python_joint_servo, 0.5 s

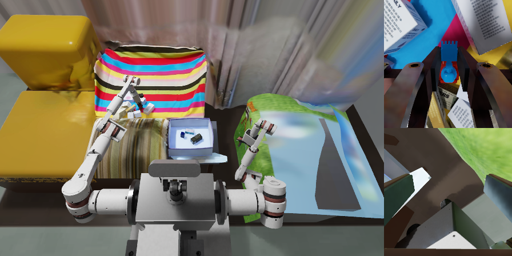R joints 132 -89 -72 -110 -22 149 9, 394 -399 91, 0 0 -100, -67 -74 0, 78. L joints -156 -90 129 -29 -37 82 40, 767 315 45, 11 -7 -99, -84 -54 -5, 19. Camera -192 -36 1284, 53 -2 -85, 0 -100 2
right.servo_j([2.309, -1.554, -1.260, -1.913, -0.384, 2.600, 0.162])
right.gripper.move(0.078)
left.servo_j([-2.719, -1.574, 2.259, -0.509, -0.649, 1.436, 0.693])
left.gripper.move(0.019)

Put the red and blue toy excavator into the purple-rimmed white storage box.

left.servo_j([-2.766, -1.585, 2.258, -0.534, -0.656, 1.502, 0.666])
left.gripper.move(0.000)
